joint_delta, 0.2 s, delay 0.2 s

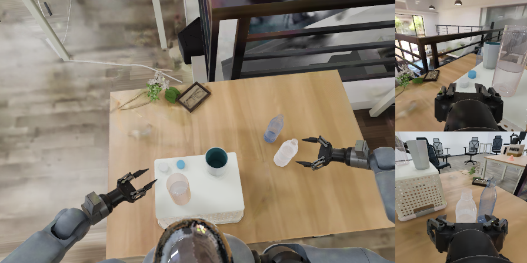R joints -134 5 80 76 64 17 -69, 399 -443 169, 40 76 -51, 88 -47 -1, 98. L joints 15 18 46 -137 -68 -9 17, 336 138 257, 53 -76 -37, -82 -58 0, 50. Camera 37 -15 1250, 41 -3 -91, -11 -99 -2

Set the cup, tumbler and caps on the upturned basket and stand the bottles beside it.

R513521526492488479466501 L495557507497486474541501
